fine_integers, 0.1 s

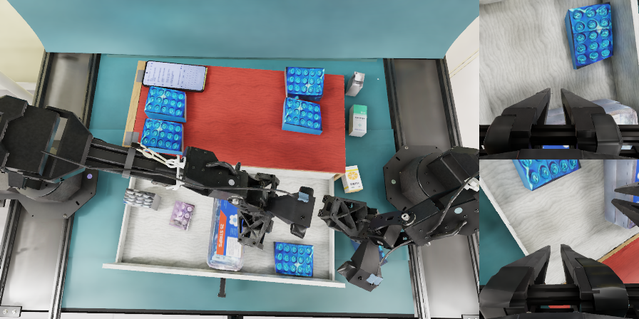R -96 -194 115, 14 42 -90, 33 83 44, 9. L -101 -64 97, -20 -34 -92, -96 26 11, 12. Camera -163 5 806, 28 0 -96, 2 -100 1
-9638,-19364,11455,5534,29451,6955,913,-10134,-6374,9706,16960,-21764,2150,1213

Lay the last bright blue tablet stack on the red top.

-13138,-19553,10346,3311,29790,6338,884,-13270,-6387,10204,18294,-20111,1900,1270
